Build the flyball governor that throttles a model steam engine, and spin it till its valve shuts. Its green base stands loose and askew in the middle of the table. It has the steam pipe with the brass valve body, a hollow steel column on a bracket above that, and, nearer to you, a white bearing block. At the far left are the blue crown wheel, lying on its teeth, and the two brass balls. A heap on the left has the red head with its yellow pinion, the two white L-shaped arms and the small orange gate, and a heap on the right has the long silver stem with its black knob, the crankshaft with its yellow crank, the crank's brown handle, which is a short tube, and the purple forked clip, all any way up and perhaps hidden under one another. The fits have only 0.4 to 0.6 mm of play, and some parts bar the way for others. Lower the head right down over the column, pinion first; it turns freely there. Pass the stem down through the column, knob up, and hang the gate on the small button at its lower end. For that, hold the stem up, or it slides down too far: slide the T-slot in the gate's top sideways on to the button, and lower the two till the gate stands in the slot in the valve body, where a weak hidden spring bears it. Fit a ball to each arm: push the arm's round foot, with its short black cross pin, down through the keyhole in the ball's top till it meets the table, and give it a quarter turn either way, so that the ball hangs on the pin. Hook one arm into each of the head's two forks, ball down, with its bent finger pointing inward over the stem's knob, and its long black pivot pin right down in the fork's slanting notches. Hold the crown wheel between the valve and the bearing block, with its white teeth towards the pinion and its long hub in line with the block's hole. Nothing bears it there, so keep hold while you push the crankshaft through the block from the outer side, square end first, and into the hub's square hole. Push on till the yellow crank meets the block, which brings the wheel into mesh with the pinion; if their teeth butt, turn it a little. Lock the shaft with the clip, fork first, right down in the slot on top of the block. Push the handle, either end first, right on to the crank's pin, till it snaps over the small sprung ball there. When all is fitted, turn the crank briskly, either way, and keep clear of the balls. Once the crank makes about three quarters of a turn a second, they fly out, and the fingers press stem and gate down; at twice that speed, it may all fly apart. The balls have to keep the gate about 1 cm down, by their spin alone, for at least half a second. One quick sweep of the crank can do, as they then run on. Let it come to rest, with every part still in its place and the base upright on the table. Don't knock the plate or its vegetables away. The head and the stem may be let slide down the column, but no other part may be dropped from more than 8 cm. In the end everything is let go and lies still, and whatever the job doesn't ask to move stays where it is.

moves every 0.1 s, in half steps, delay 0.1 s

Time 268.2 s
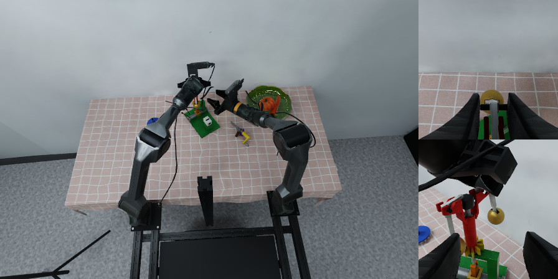C562 R502703413425521562564500577055 L482702430494572569600501507021

L500490494
L501490492
L503492490
L503490492
L505490492
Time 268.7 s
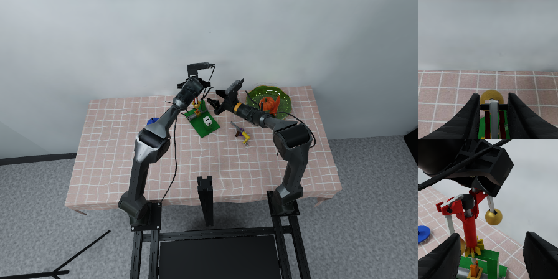C562 R502703413425521562564500577055 L482702429494572569600501508021

L505490490
L505492490
L505492490
L505492490
L503494492
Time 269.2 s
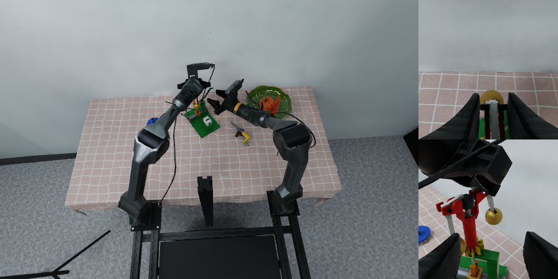C562 R502703413425521562564500577055 L482702429494571570600501507021

L500496494
L500496496
hold
hold
hold
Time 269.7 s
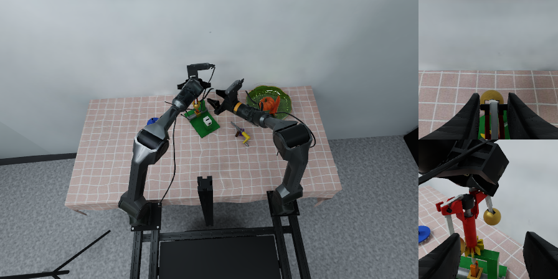C562 R502703413425521562564500577055 L482701428494571570600501507021

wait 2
L500500498
L501500492
L501500488502498498490
L501500488
L501500492
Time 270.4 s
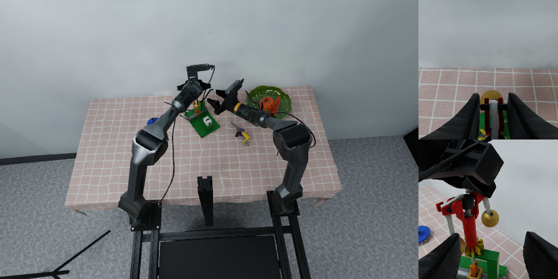C562 R502703413425521562564500577055 L482702426495572570600500508021

L500498494
L500498496
L498498496
L498502498
L496506500
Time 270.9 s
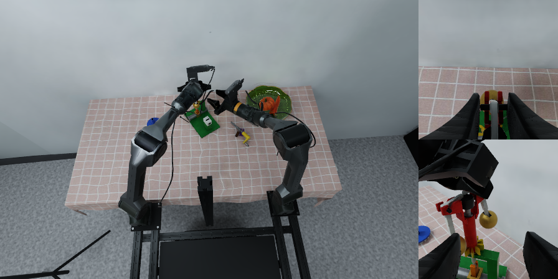C562 R502703413425521562564500577055 L482701425495571570600499508021

L496508502498498502490
L496510502
L494510504
L494512504
L494514506
L493516508
L495516510
L495516510
L497518512
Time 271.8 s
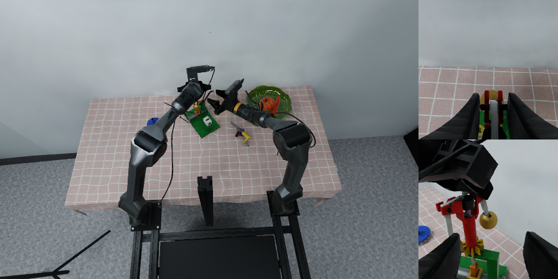C562 R502703413425521562564500577055 L482702425495571570600499508021

L497516512
L497514510
L495512510
L495512508
L495512508
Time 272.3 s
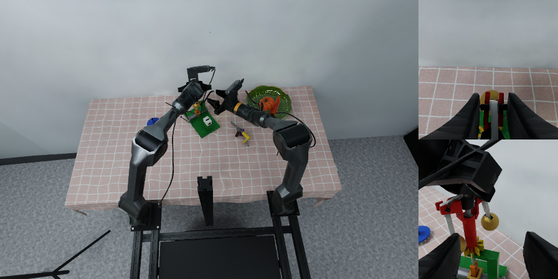C562 R502703413425521562564500577055 L483702426495571570600499508022

L495512508
L496510506
L496510504
L496508504
L498506504
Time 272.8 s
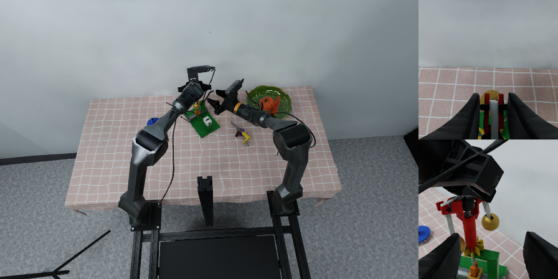C562 R502703413425521562564500577055 L482704427495571570600500508021

hold
hold
hold
L500500498500500500514
L500500498500500500513
L500502498500500500511
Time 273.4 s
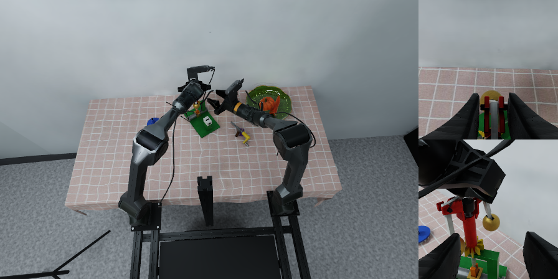C562 R502703413425521562564500577055 L482704427495571570600499508027

hold
hold
hold
hold
hold
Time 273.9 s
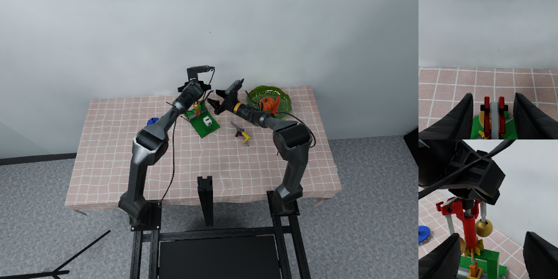C562 R502703413425521562564500577055 L482704427495571570600499508033

hold
hold
hold
L500496500
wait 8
R517506511500508494482 L499474482
R534512523499516490482 L501450466
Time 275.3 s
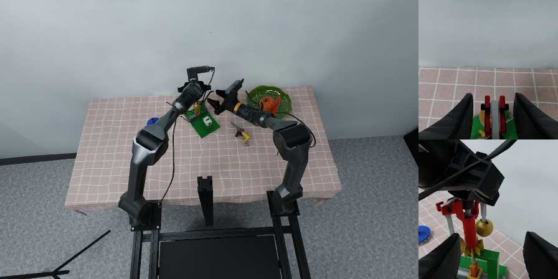C562 R502703413425521563564500577047 L482703427495571570600499508033

R542516529499520486490 L497440458
R550522532497522484500 L493436457498502498500
R554524530495522484500 L485436461496504496500
R556526528495524482500 L481434466496504494500
R566530527494526479500 L474458468499516490500
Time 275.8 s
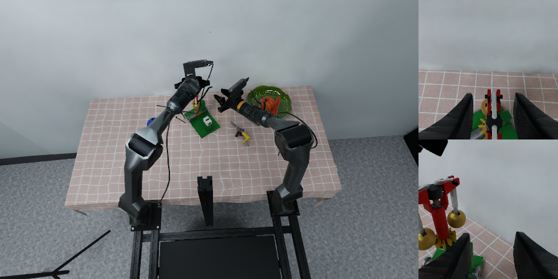C562 R510705418435526571573495569037 L481689420498569572600495507033

R574536528492530475500 L466482473501526484500
R582540524488530475500 L464522473505528482500
R585544521486530473500 L472552476507528483500
R585546511482528475500 L472566472509520485500
R586548505480526474500 L468566471511514487500
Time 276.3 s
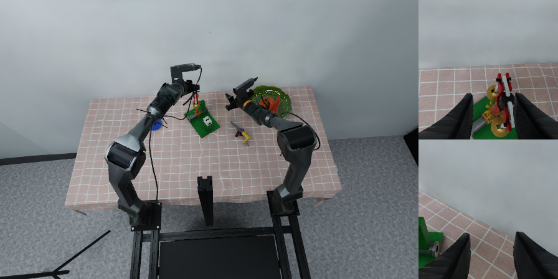C562 R525711423455539580583486554037 L474689414516567572599485492033

R585550494476524474500 L462560471513506487500
R583552488474522476500 L456556473515502489500
R580554478470520478500 L452556474517498491500
R576554472468520477500 L448556476517494493500
R571554461465516479500 L446556478514490495500
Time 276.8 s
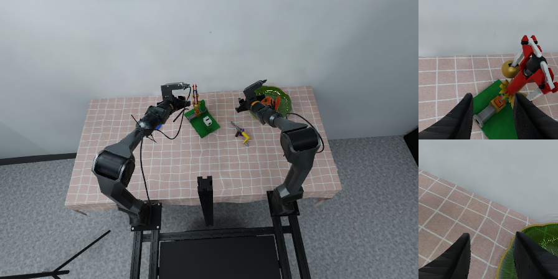C562 R542720421475557578588479543037 L466702406523560576597479487033

R566556455463514481500 L443554480514488497500
R556556444459510487500 L439554481514486501500
R551556436457506489500 L437554483514486503500
R538554425454500492500 L435554485514484505500
R528550418454498498500 L435556485513482507500
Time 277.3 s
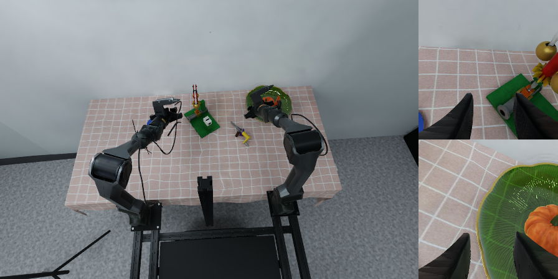C562 R555730410488578561589482541037 L454714401517552584597479493033

R513544413454494504500 L435564485511482509500
R501538408453490508500 L435570485507482511500
R485528407455484515500 L435574487507482513500
R475520404456482519500 L435574485507482517500
R461514409460478525500 L431572481507484519500
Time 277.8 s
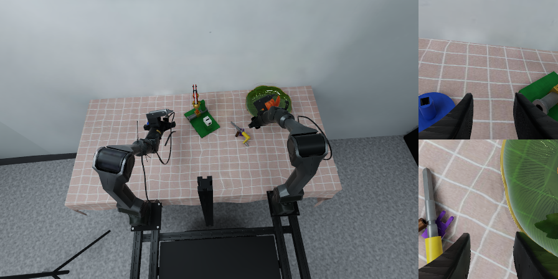C562 R556736394480591535587500550037 L443726398505546589599485502033

R450510414464476529500 L431566479506484521500
R461506439474482522500 L449546482503488514500
R467518463485488515500 L455540485503488514500
R475528482491494507500 L455540487503490516500
R477534488492494505500 L453542486501490516500
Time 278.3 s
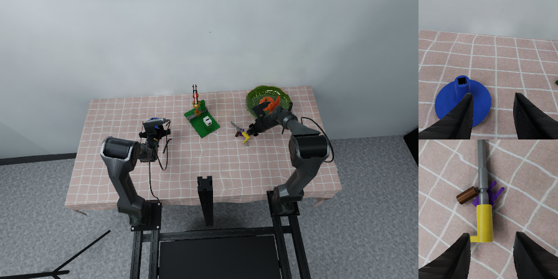C562 R549737384465591520580519556037 L434735395495542591599493508033

R481536492492496503500 L459536487501490514500
R487526493494496502500 L470528498499492510500
R491518491 L478524504497494508500
R493514491 L481524509498496506500
R495512492 L483520513498496504500
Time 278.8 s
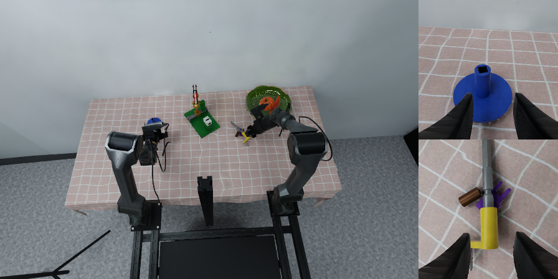C562 R548740384464591519580520557037 L429739395490541591599498512033

R495512492 L485518515
R495512492 L487516515
R495510492 L487518513
R496506494 L489518507
R496502496 L492516503
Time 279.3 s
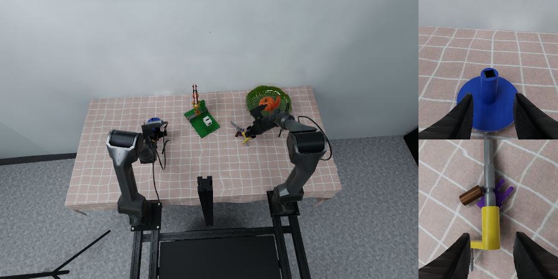C562 R547741383464591517580521557037 L428740398489541591599499513033

L494512502
L494510502
L494512500
L494512500
L496510500
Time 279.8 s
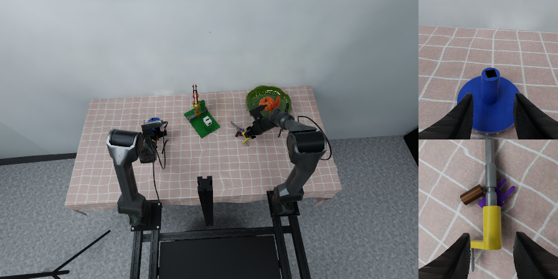C562 R547741383463592517579521557037 L427741398488541590599499513033

L496506500
hold
hold
hold
hold
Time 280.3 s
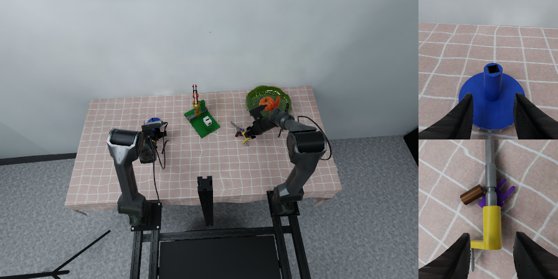C562 R547741383463592517579521557037 L427742398488542590599500513033

R496514504
R490526505
R487530507
R489528507500500498500
R493522508
R494520506
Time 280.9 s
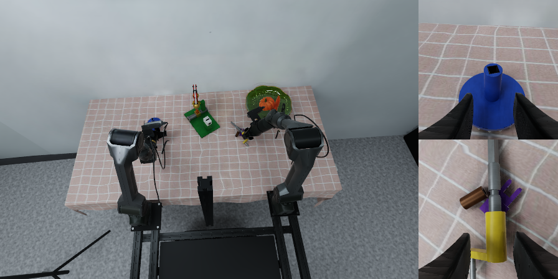C562 R545746383463592515579522557037 L427742398488542590599500513033

R495516508
R495516510
R495516508
R498512506
R500506506
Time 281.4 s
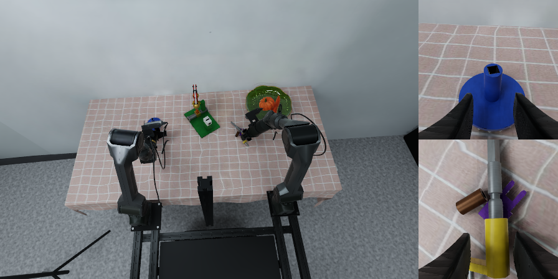C562 R543750384464592515580523556037 L427742398488542590599500513033

R500502504
hold
hold
hold
hold
hold
